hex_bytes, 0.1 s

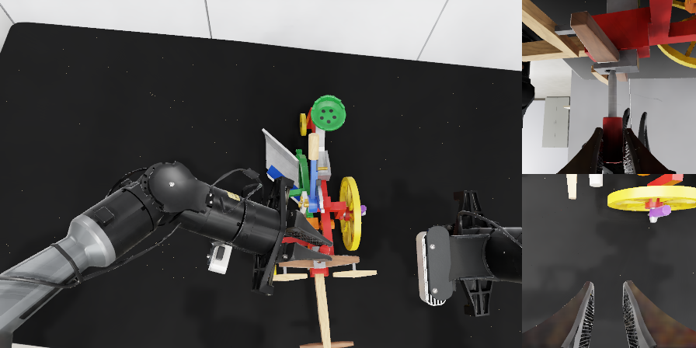R 228 635 139, -28 93 24, -5 -27 96, 19. L 74 617 134, 85 50 -17, 20 0 98, 12. Camera 800, 0 93 36, 100 0 0

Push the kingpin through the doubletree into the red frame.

800800800800800800D0B80B801808800800800FFF
